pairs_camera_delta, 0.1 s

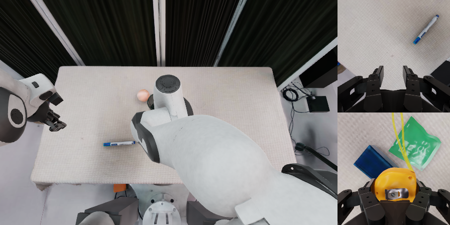R -13 39 804, -3 37 93, -70 65 -28, 64. L -381 28 622, 0 33 94, 69 69 -24, 35. Camera 840, 2 -36 -93

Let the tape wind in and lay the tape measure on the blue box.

R: position x=+0 y=+0 z=+16 rotation rx=+0.4 ry=+1.0 rz=-0.4 grip=-40 | L: position x=-14 y=-1 z=+2 rotation rx=-1.9 ry=-1.6 rz=-1.1 grip=+1
